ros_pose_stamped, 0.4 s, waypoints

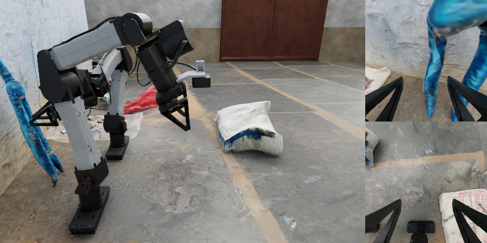R 279 -258 317, 45 0 -89, -1 -100 -1, 98. L -192 -60 247, -90 -36 -26, -35 93 -10, 85. Camera 256 -922 554, 2 94 -35, 100 -3 0
right_pose: {position: {x: 0.2787, y: -0.2584, z: 0.3165}, orientation: {x: -0.972, y: 0.003, z: -0.233, w: 0.002}}
right_gripper: {position: 0.0982}
left_pose: {position: {x: -0.1923, y: -0.0599, z: 0.2474}, orientation: {x: 0.111, y: -0.785, z: 0.147, w: 0.592}}
left_gripper: {position: 0.0854}

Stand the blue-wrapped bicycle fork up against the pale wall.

right_pose: {position: {x: 0.2786, y: -0.2584, z: 0.3166}, orientation: {x: -0.972, y: 0.003, z: -0.233, w: 0.002}}
left_pose: {position: {x: -0.1612, y: -0.0392, z: 0.2597}, orientation: {x: 0.097, y: -0.784, z: 0.130, w: 0.599}}
left_gripper: {position: 0.0858}
